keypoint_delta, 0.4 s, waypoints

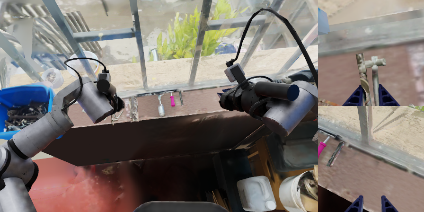R 205 704 348, -35 75 56, 85 0 53, 21. L -198 827 348, -1 93 36, 100 1 0, 18. Camera 850, -1 92 39, 100 2 0

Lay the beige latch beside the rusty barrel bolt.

R500500500496500498504500502 L500507501484500500519500500
